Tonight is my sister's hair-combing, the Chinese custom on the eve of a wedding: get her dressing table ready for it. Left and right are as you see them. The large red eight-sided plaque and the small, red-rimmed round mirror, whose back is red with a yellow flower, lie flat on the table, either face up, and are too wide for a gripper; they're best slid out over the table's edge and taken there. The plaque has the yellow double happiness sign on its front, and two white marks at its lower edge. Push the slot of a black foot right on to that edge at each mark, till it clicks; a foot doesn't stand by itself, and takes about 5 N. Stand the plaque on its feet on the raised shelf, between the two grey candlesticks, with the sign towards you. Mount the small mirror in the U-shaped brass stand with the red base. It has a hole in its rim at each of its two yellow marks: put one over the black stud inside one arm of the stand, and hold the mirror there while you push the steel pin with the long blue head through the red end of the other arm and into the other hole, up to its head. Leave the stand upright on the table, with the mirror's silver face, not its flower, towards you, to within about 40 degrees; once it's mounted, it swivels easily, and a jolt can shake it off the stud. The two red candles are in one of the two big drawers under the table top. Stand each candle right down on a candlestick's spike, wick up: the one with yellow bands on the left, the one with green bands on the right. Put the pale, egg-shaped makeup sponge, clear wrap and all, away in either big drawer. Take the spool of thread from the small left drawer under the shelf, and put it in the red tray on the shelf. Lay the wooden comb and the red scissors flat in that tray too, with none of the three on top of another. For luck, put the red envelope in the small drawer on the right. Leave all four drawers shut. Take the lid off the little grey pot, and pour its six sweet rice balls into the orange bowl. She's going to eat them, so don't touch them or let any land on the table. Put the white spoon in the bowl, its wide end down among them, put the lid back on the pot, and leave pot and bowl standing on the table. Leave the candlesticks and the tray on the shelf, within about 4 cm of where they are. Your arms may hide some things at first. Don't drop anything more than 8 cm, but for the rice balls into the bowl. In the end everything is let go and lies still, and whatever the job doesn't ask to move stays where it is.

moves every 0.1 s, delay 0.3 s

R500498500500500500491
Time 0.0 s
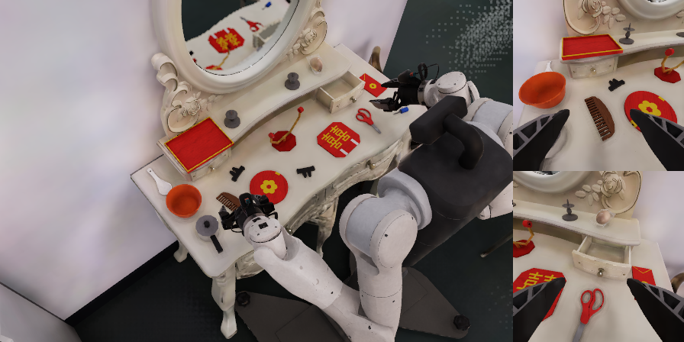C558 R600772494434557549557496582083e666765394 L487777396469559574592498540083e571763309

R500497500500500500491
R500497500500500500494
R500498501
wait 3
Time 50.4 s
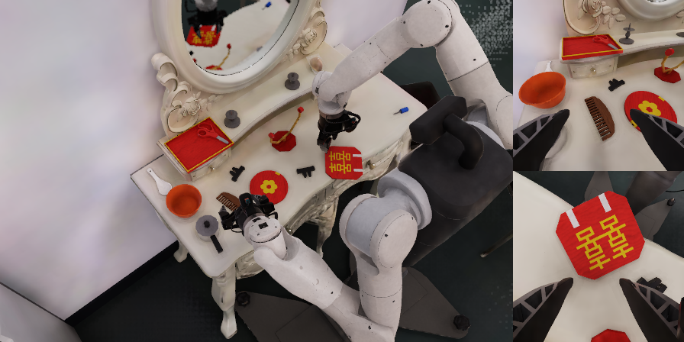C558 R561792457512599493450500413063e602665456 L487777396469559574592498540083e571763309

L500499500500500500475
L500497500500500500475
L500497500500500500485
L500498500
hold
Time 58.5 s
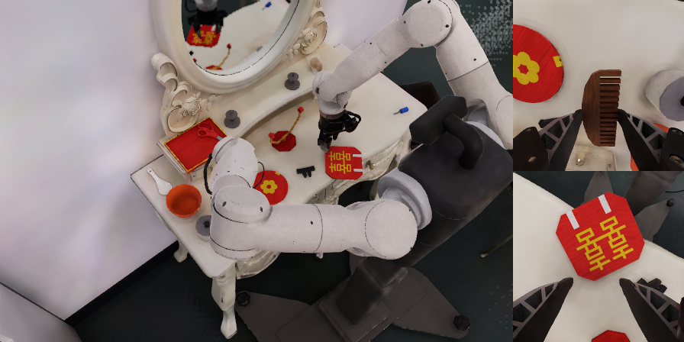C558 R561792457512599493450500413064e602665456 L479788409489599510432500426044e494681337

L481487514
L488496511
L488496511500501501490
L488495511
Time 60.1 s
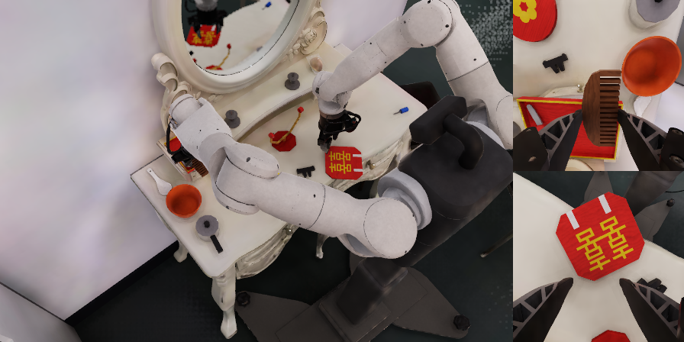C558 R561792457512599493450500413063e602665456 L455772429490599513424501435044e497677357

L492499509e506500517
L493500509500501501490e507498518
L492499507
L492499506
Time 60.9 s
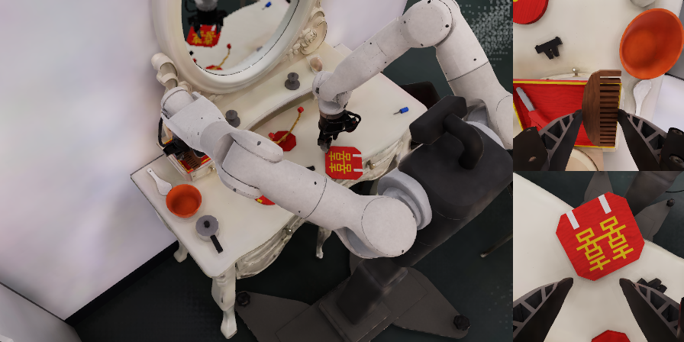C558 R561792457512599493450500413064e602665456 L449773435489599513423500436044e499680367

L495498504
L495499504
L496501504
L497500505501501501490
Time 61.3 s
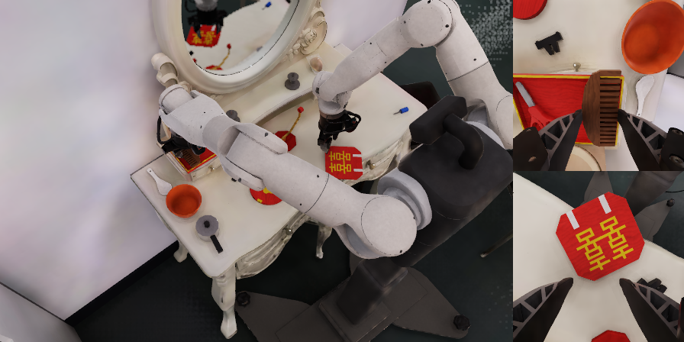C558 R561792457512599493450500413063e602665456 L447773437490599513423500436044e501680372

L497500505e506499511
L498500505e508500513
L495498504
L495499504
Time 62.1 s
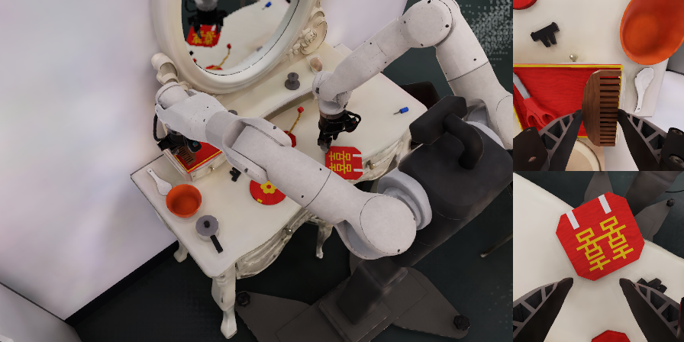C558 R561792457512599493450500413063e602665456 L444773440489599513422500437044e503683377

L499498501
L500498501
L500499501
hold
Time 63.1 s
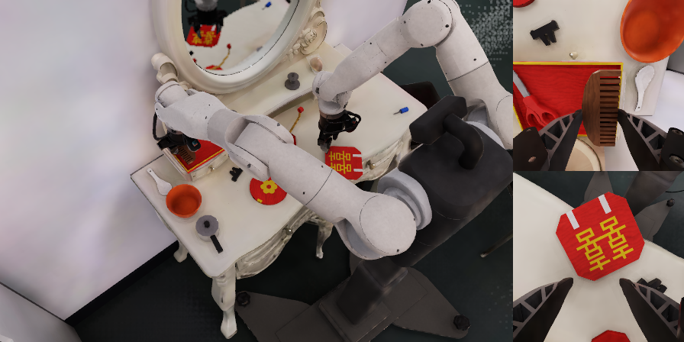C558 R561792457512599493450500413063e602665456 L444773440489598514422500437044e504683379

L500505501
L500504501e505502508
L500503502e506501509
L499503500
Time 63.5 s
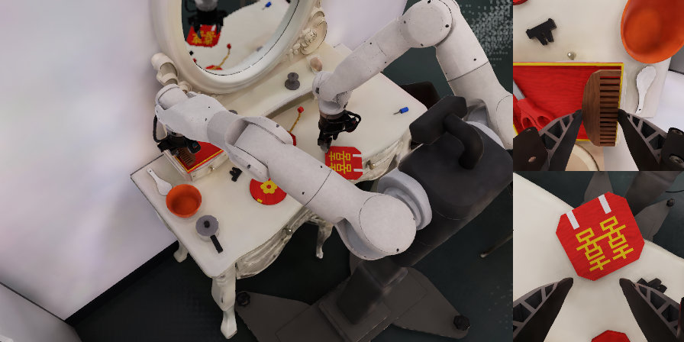C558 R561792457512599493450500413064e602665456 L444776440489599513422500437044e504685379

L499504500
L500505501
L500505501
L500505501
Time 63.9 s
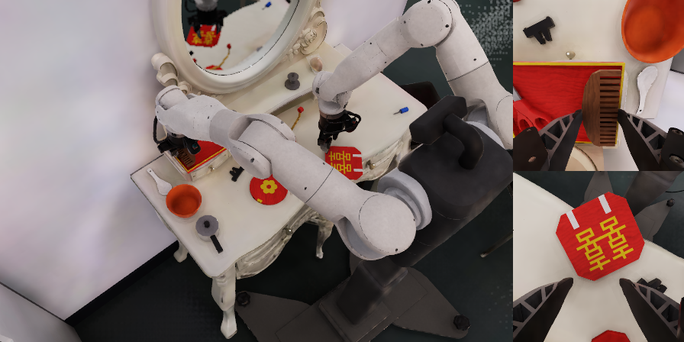C558 R561792457512599493450500413064e602665456 L444777440489598514422500437044e505685381

L501505501
L501505502e504503507
L501505501e505503508
L499503500499501501514
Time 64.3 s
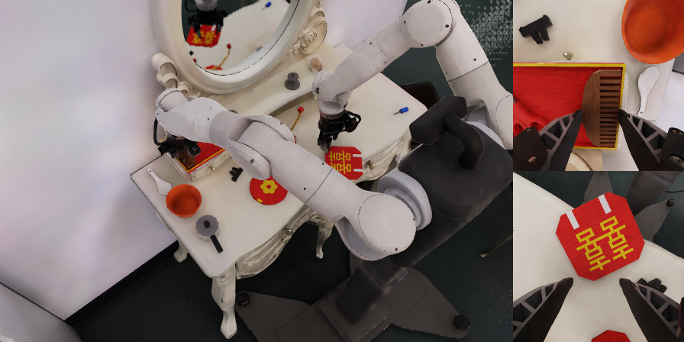C558 R561792457512599493450500413064e602665456 L443779440489598513422500437044e505687382

L499501500499501500511
L501500501500501500509
hold
hold
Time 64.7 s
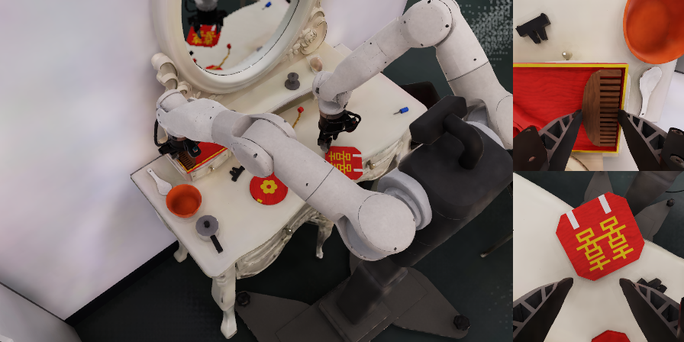C558 R561792457512599493450500413064e602665456 L444780440489599513422500437049e506687383

hold
hold
hold
hold
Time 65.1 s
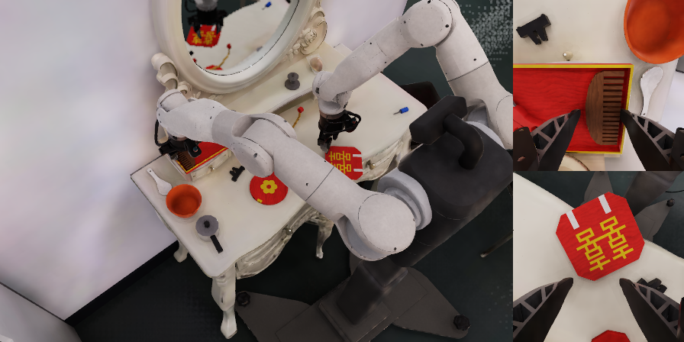C558 R561792457512599493450500413064e604664456 L444780440489598513422500438053e506687384

hold
R497489524504508504500e512492503
R496462573512526513500e539478509
R504439610518540520500e562469510
R512445592515534517500e556475506
R510473540506515507500e526489501
R503494507501503501500
hold
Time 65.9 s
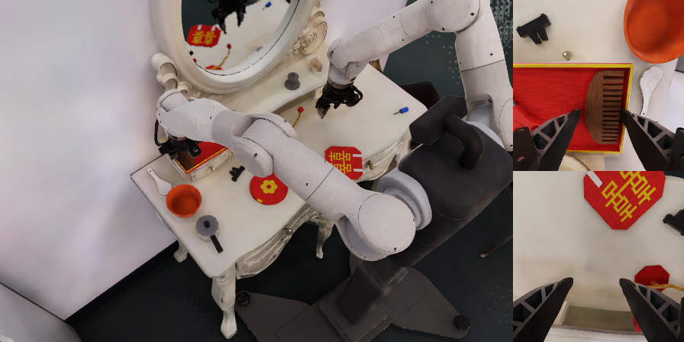C558 R560779482495600506425500434064e616658459 L444780440489598514422500438053e506687384

hold
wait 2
L500483500500500500477
L500465500500500500477
L499472501500500500486
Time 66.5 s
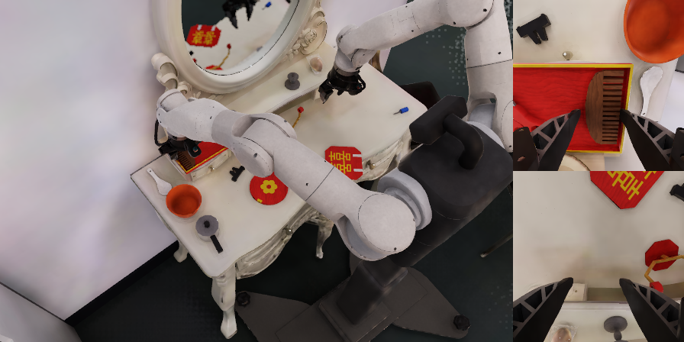C558 R562772492490599512417499444064e622655459 L444780440489598514422500438053e507687383

L500492500
L501502499
hold
hold
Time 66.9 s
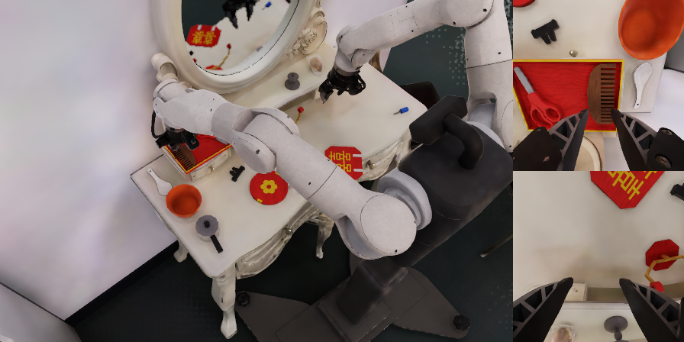C558 R562772492490599512417499444064e622655459 L443771440489598514422500438031e507682383

L499501495e499498498
L495502481499499499500e496492491
L492503462498497498500e492485481
L494506446497496497500e489480471
L503509438498497495500e489477463
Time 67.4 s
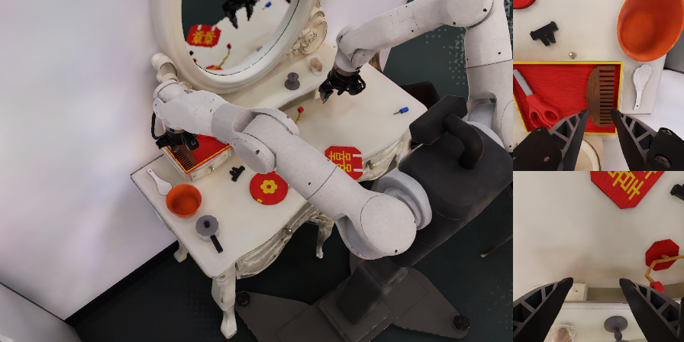C558 R562772492490599512417499444064e622655459 L443772439489599513422500438031e507681381

L516513437499499492500e489477458
L529515441501500489500e491479454
L541516450503502488500e493483452
L550514462505504488500e496486453
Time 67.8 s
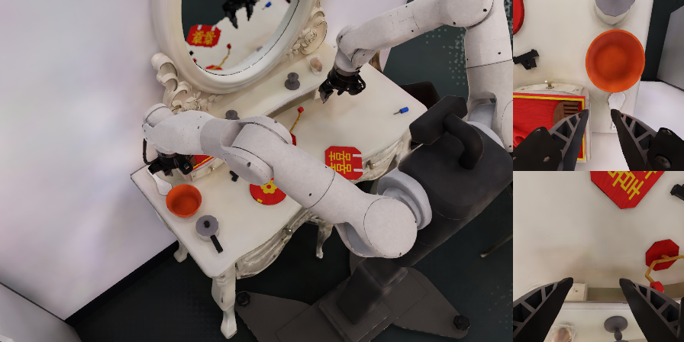C558 R562772492490599512417499444064e622655459 L441773420492599510425501434031e503674371

L556512475507505488500e498490457
L554508486507505490500e499494463
L545505493506505492500e500497472
L528502498504503495500e500499484
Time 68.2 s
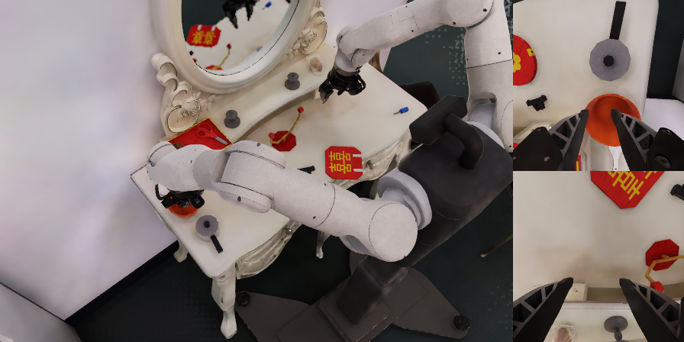C558 R562772492490599512417499444064e622655459 L458780398509598515424517438031e500667351

L512501499502501498500e500500494
L502500500
hold
hold
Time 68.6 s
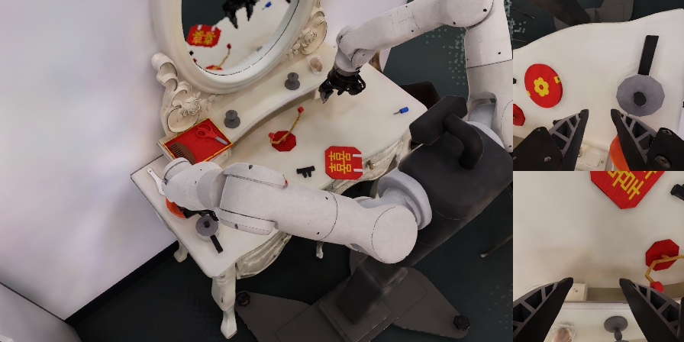C558 R562772492490599512417499444064e622655459 L472782395519596521423528443031e500666340

hold
L505500500500501499500e500500498
L518501500503503497500e500500490
L538500501507505494500e501501479
L558498503510508491500e502503470
L576493509513511489500e502506464
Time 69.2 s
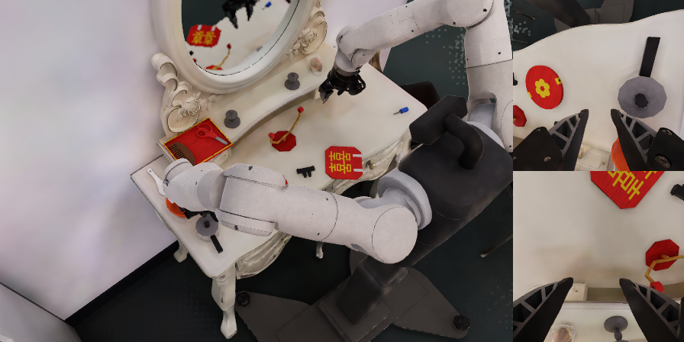C558 R562772492490599512417499444064e622655459 L474782395520595522422529444031e500666338

L590485515517513488500e503510461
L600475519521515488500e504514460
L605464521523517488500e505518462
L604456519524518489500e504521467
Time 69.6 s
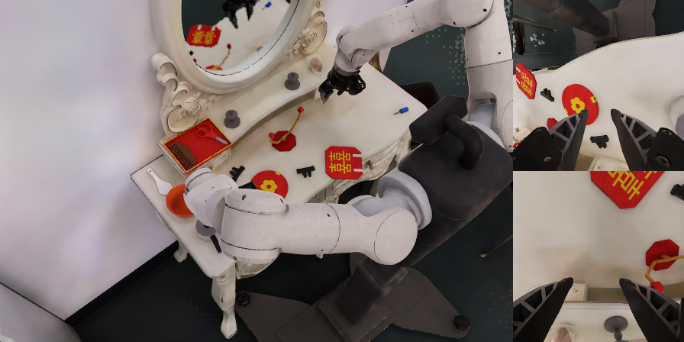C558 R562772492490599512417499444064e622655459 L498780398535588534421546460031e501668327

L595452514523518491500e504521472
L582453507521516492500e504520478
L563461503517512494500e503516484
L538476500510507497500e502510491
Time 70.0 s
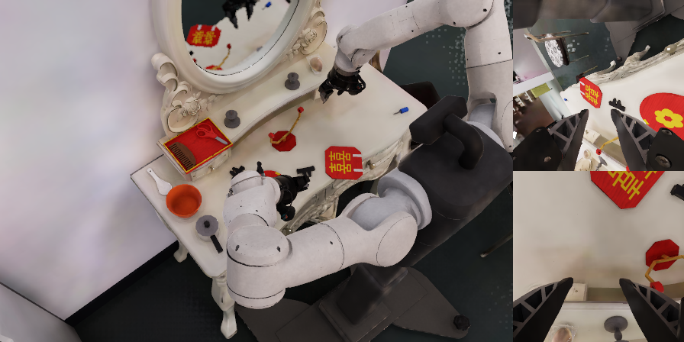C558 R562772492490599512417499444064e622655459 L534768405554570547423564493031e503674313

L516490499504503499500e501504496
L504498500
L500500500
hold
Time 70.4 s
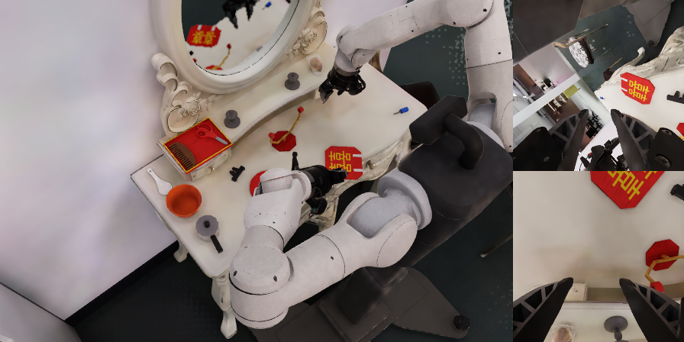C558 R562772492490599512417499444064e622655459 L560753407567553552430568522031e504681306

hold
L498500501500499499500e500501499
L494499505501496497500e500506496
L488499511503491493500e501513493
L481500515504487490500e501520490
L476503516504485487500e502526488
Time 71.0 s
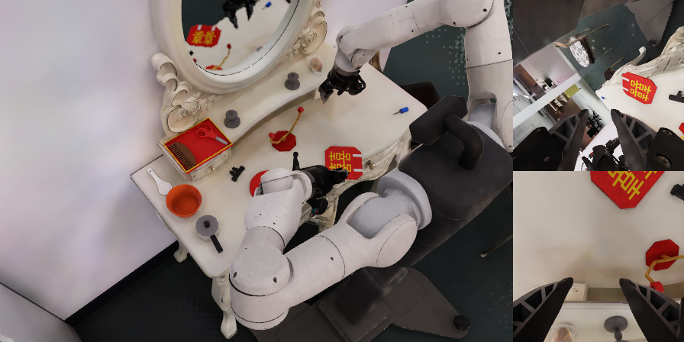C558 R562772492490599512417499444064e622655459 L560752408568552553431569521031e504682305

L472506517505483484500e502532488
L471512516505481483500e504537489
L473519514505480482500e505541491
L478525513504481481500e506545494
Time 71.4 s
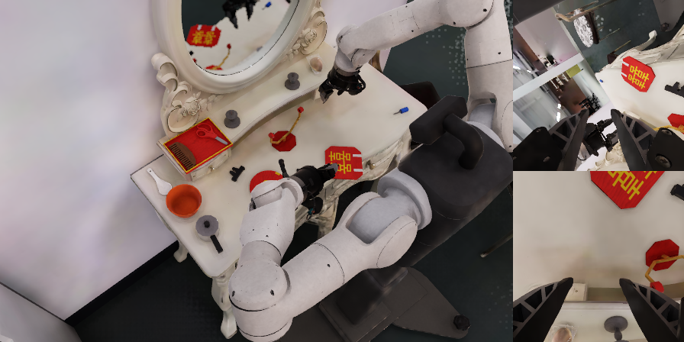C558 R562772492490599512417499444064e622655459 L552753413564537568439578514031e505691302

L484532511503482480500e507547499
L493539508502483480500e508548503
L505543507501486482500e509547508
L516544507500489484500e509545512
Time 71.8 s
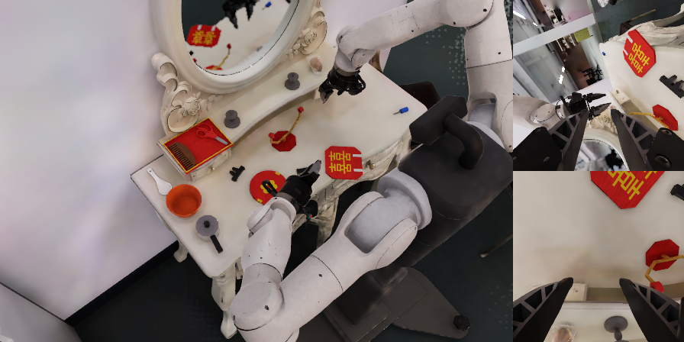C558 R562772492490599512417499444064e622655459 L542761419549516585459591506031e507708299

L525543506499492485500e509543516
L532541505498495487500e509539518
L537537503498497490500e509534519
L538531502499499492500e509529520
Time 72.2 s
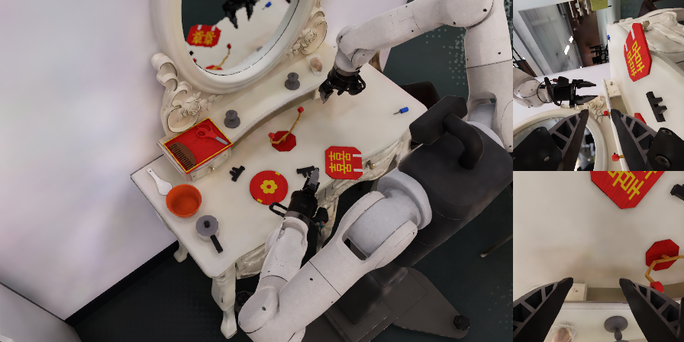C558 R562772492490599512417499444064e622655459 L546778422535504594483599502031e510727302

L536526501499500493500e508524519
L530520500498501495500e506519516
L524514499498501497500e504513512
L514508500e503508507
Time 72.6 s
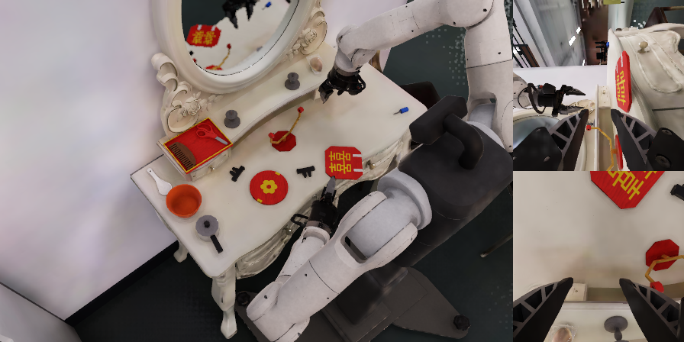C558 R562772492490599512417499444064e622655459 L561791424532501595498600500031e514740309

L505503501e502504503
L500501501
hold
hold
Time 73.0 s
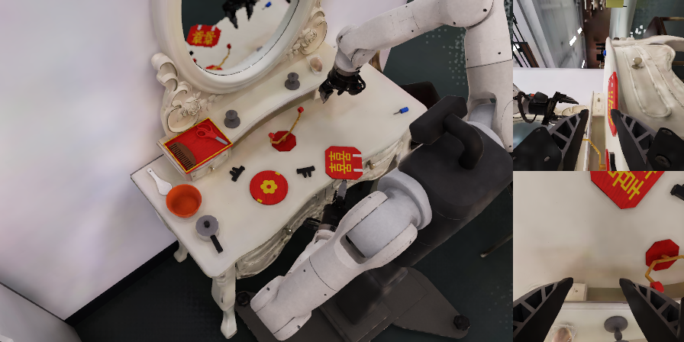C558 R562772492490599512417499444064e622655459 L569796424533501595502600498031e515745314

hold
L500506502
L501511504
L501512505
L500508504
L500507505
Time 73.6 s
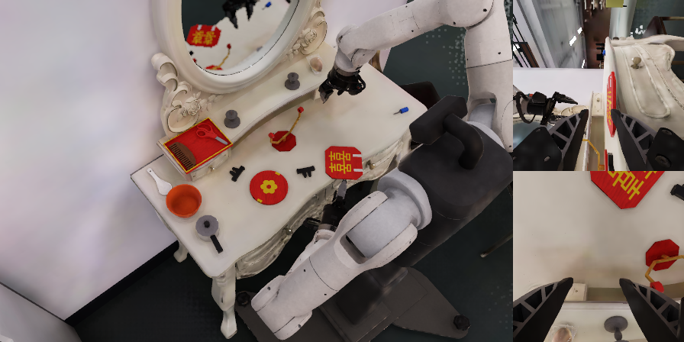C558 R562772492490599512417499444064e622655459 L570798424533501595502600499031e516746314

L500506507
L500506508
L500505506501500500500
L501503506
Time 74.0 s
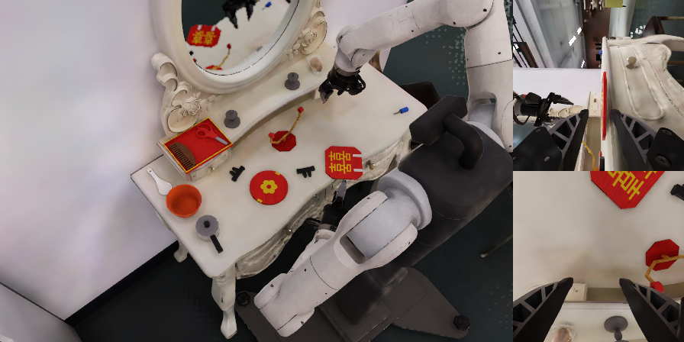C558 R562772492490599512417499444064e622655459 L570801426533501594501600498031e518749317

L501501506
L501500507
L501500506
L501500506
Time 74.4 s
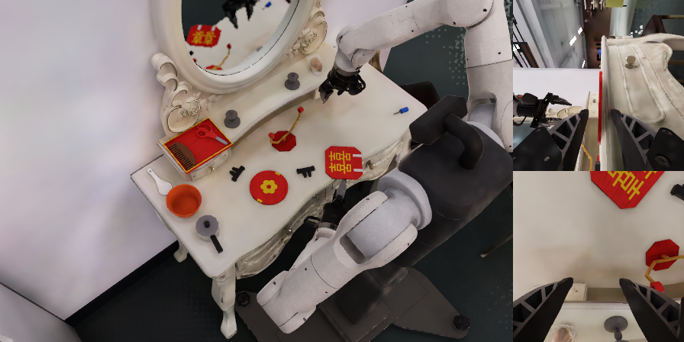C558 R562772492490599512417499444064e622655459 L571803429533500594502600499031e519751319

L500500505
L500500504
L500500504
L501500505
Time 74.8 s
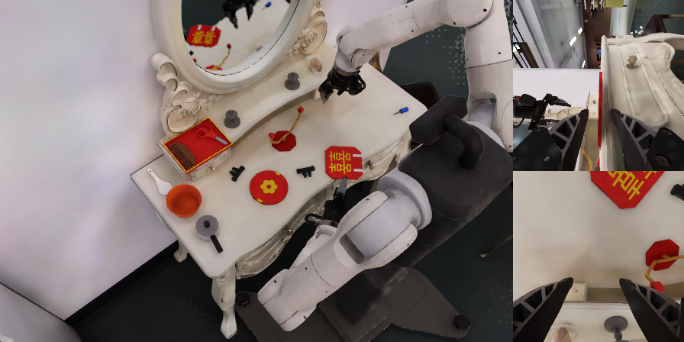C558 R562772492490599512417499444064e622655459 L572803431533500594502600499031e519752320

L500500506
L500500506
L500500505
L501500505
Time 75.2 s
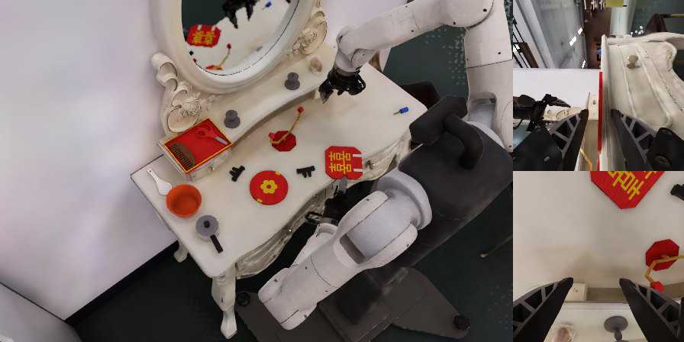C558 R562772492490599512417499444064e622655459 L572803432533500594502600499031e520753321

L501500505
L500500505
L499500503500500500469
L499500502500500500469
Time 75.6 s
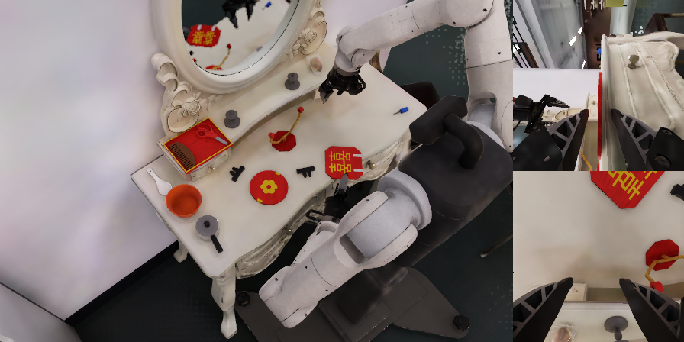C558 R562772492490599512417499444064e622655459 L573803434533500594502600499031e520754322

L499500501500500500482
hold
hold
hold
